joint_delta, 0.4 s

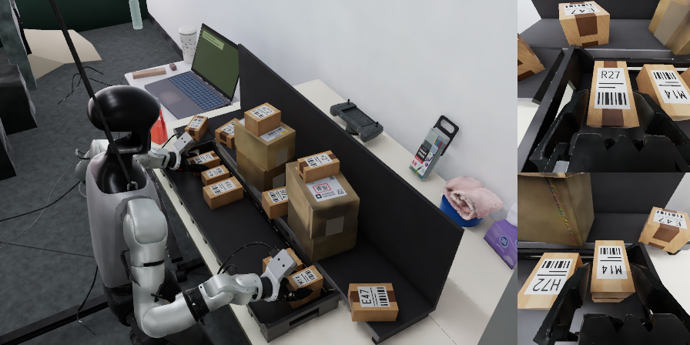R joints 5 -34 -19 -24 36 37 5, 299 -276 65, 92 2 -39, 2 -100 0, 55. L joints 11 43 13 -15 -43 25 0, 280 294 29, 88 1 -47, 2 -100 1, 59. Camera -117 -874 994, 35 69 -64, 89 -46 -1

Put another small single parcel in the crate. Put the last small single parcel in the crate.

R495479466455543552491501 L503508521455476541534501
